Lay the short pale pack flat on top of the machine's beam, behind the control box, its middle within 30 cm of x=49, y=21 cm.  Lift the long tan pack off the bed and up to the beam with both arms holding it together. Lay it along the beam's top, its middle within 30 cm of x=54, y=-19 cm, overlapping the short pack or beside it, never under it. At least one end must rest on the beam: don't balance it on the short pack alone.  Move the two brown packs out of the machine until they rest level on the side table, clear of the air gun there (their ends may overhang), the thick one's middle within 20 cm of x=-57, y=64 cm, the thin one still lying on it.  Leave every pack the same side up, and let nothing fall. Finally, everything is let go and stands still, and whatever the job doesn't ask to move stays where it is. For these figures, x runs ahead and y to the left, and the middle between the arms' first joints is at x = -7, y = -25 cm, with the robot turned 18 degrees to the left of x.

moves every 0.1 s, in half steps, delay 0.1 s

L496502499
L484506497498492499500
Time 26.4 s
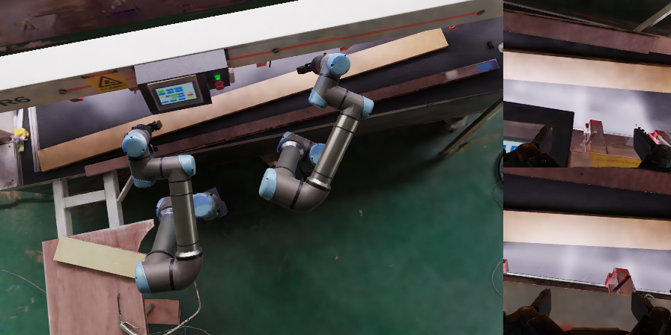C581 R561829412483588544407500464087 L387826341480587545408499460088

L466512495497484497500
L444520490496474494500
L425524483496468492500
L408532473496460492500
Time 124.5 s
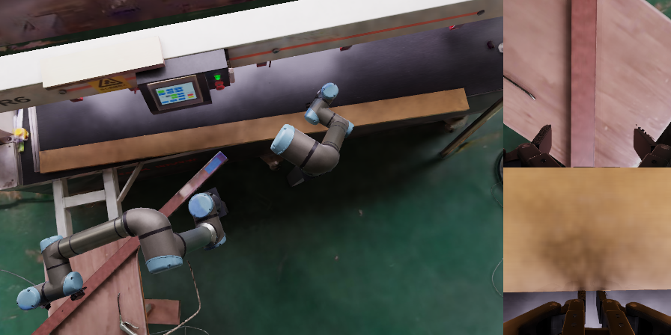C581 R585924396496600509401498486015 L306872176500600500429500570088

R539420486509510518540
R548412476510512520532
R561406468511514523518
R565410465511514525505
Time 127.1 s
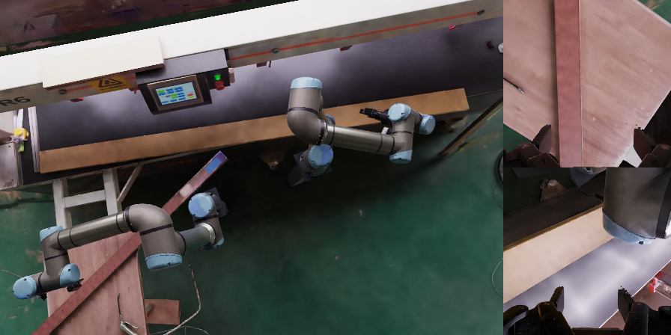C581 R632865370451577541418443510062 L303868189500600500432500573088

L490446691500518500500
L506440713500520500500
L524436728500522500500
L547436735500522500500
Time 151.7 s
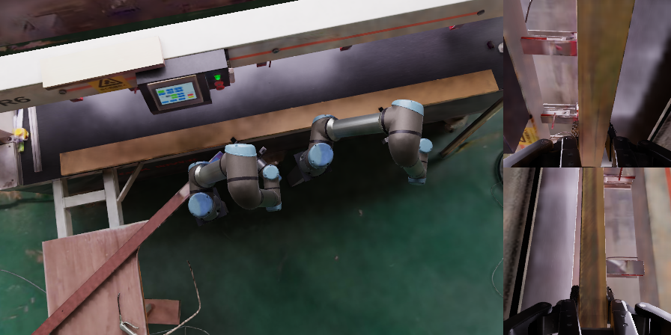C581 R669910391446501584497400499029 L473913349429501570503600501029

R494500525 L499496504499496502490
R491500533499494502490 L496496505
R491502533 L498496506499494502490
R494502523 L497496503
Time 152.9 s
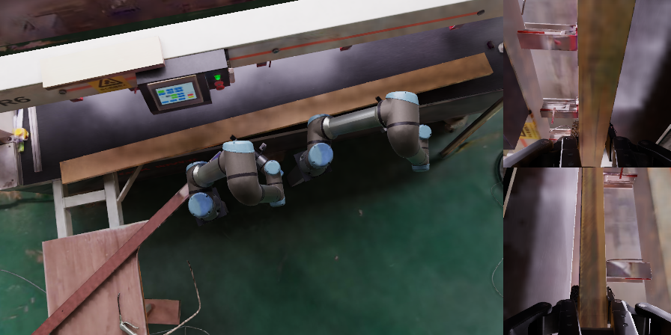C581 R665909406440501580498400500029 L472913351425502566503600500029

R489500532 L498494506
R491500527 L497494503500496500490
R492498525501496503490 L499492504
R493496527 L499490504500496500490
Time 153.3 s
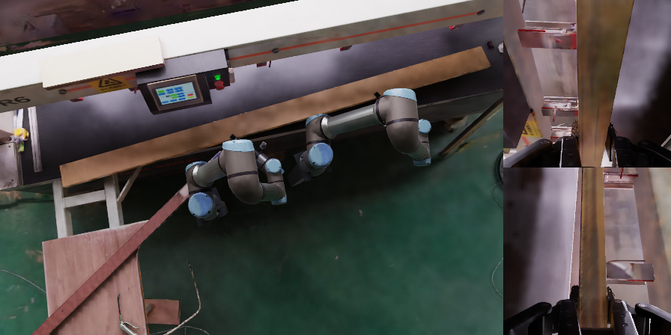C581 R663909411439501579498400500029 L472913352423501564502600501029

R492494531500494500490 L499488504499496502490
R493496521 L499490502
R495488520 L501482503499496502490
R495480520500498500490 L501476503
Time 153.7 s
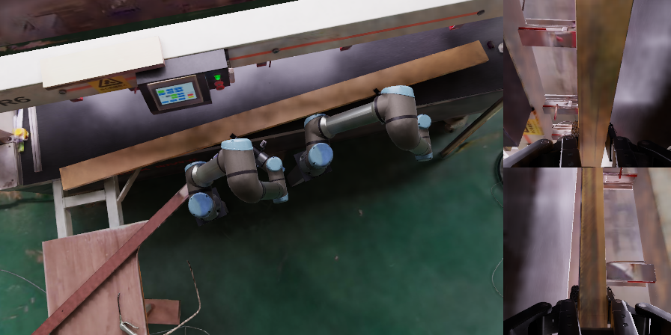C581 R662907416437501577498400500029 L472911353422501562502600501029

R497468522 L504460501
R499462515 L504454499500498500490
R504454508 L504446499
R504450506500498500490 L506444500
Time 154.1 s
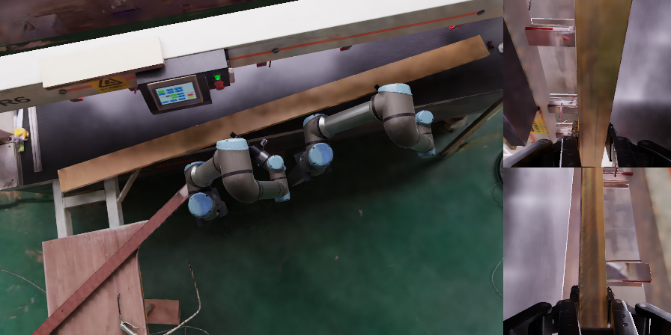C581 R662902419436501577498400500029 L472905353421501561502600500029

R506444502 L504438499
R506442500 L504432499
R508442496 L505430497
R510442497 L508428496
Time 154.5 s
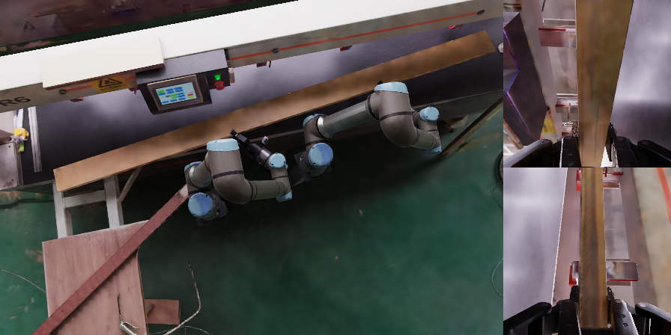C581 R663892420435501576499400500029 L473895353421501561502600500029

R511442493500500500490 L510430495
R513440494 L510428495499500502490
R514440490 L510430495
R514440490499500502490 L510428495
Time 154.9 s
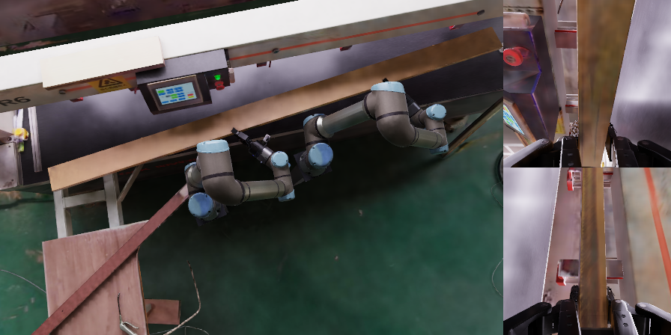C581 R665881419435501576499400500029 L475883353421501561501600500029

R515440486 L511430493
R515438486 L512430489
R518436485500502500490 L514432490
R518436485 L514430490499502502490
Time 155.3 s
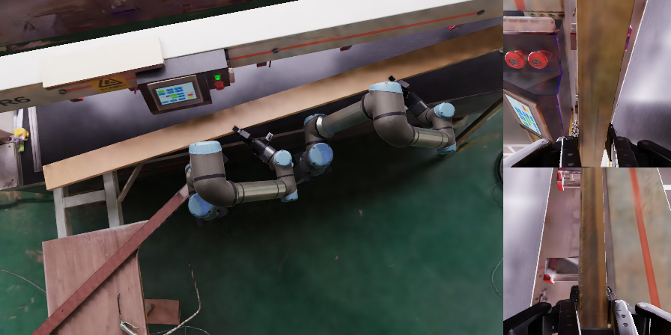C581 R667870417435500576500400500029 L478871352421501561501600500029

R518436485 L513430494
R515436488 L511430493
R514436490 L510430497
R513436492 L509430499
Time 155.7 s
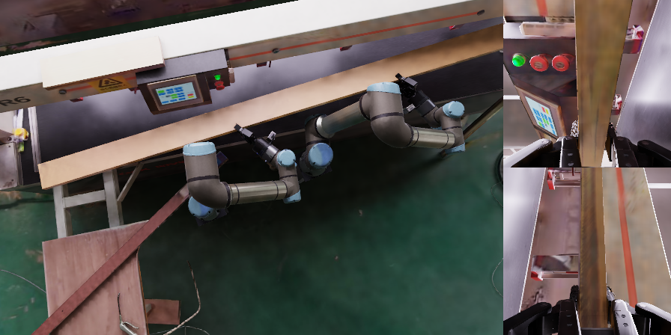C581 R670858414436500577500400500029 L480859351422500562500600500029

R513434494500502500490 L508428503
R512434496 L507428504
R513434500 L508428509500502500490
R515436501 L509430511
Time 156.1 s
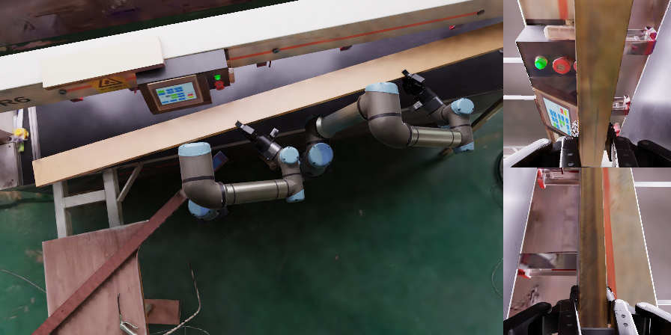C581 R672847414437500577500400500029 L482847351421500562500600500029

R512436502501502498490 L506430513
R511436504 L506430515
R511438506 L505430516500502500490
R513438506500502500490 L506430519
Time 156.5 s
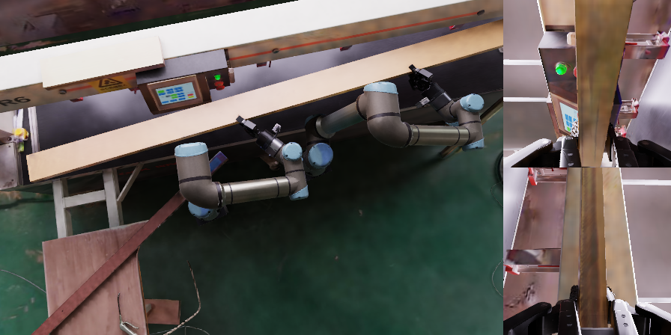C581 R675835414438500578500400500029 L484835354422500563500600500029

R511440506 L502430518500504500490
R510440508 L504430520
R508440507500502500490 L501432522
R508442509 L501432523500502500490
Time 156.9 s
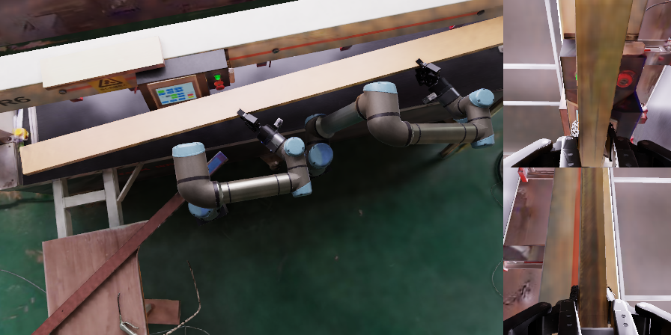C581 R677824415438500579500400500029 L485824357423500564500600500029

R509442510 L500434525
R509442511500502500490 L500434525
R506444513 L499434529501502503490
R506446513499504502490 L499436529
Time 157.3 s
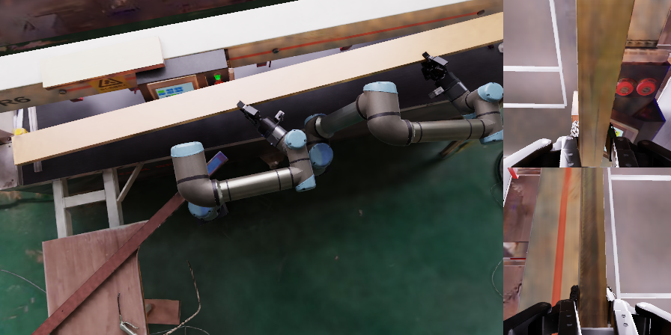C581 R678813417439500579500400500029 L486812362424500565500600500029

R506446515 L498438531499504502490
R505450516 L496440530
R504454520500502500490 L495446532
R502458520 L493448533
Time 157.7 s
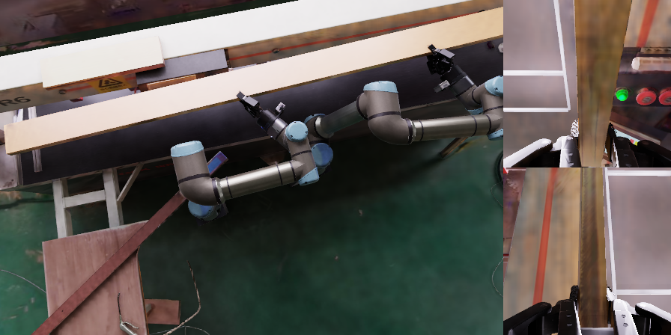C581 R678803420441500580501400500029 L485802368425500566499600499029

R502464520 L494456532502502501490
R501468522500502500490 L494462532
R501476523 L494470532
R500480525 L494472532
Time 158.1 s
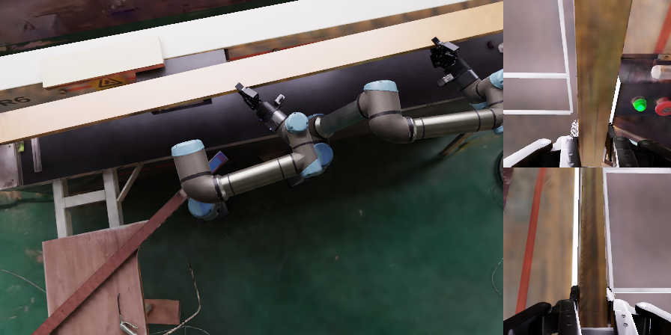C581 R678797423441500581501400500029 L485795373426499567499600500029

R498486525 L492478529500502500490
R498488525 L492480529
R499492523 L492484531
R500494519500502500490 L492486523
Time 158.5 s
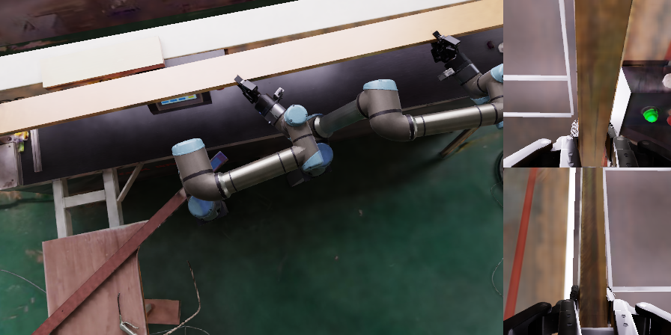C581 R678793428442500581501400500029 L484791379427499568499600500029

R497496520 L492490523
R496496524 L492492525
R495494528 L489490532
R497496528 L490490530
